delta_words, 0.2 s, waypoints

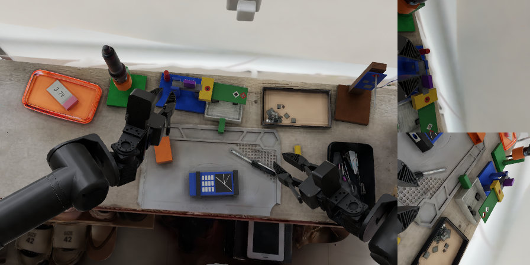R 210 1093 213, -56 56 61, 75 2 66, 26. L -80 992 353, 30 56 78, 93 0 -36, 19. Camera 1155, 0 97 26, 100 0 0

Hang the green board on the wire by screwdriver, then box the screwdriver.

R left 7 near 1 tipaway 1 ccw 6 open 1 L right 21 up 29 near 17 tipnear 1 ccw 4 tipright 1 open 6
